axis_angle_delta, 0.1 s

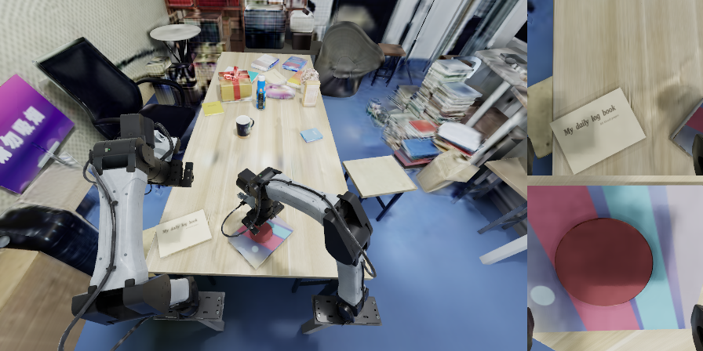R 253 24 92, 0 0 -100, 73 -69 0, 98. L 274 290 314, 51 0 -86, -1 -100 0, 98. Camera -113 34 802, 64 -1 -77, 2 -100 3

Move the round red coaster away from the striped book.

right position: -0.4 0.5 -1.3; rotation: -0.07 0.70 0.72 1.3
